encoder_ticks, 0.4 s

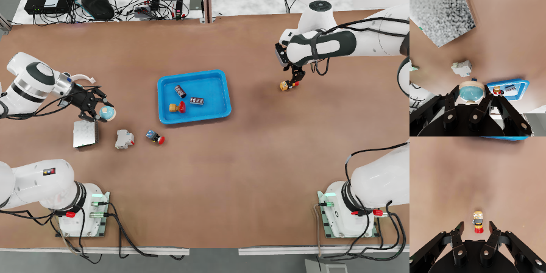R joints 4 16 13 -124 -3 139 -86, 529 -356 100, -3 2 -100, 96 27 -2, 70. L joints 14 -11 -11 -155 -44 122 -42, 338 429 141, -15 -57 -81, 97 -22 -2, 67. Camera -144 -28 1029, 38 5 -92, 0 -100 -6
2090,2230,2197,632,2011,3626,1071,70,2212,1926,1920,280,1548,3437,1574,67

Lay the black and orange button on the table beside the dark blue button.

2091,2241,2187,627,1984,3651,1062,70,2282,1912,1997,280,1637,3376,1660,26
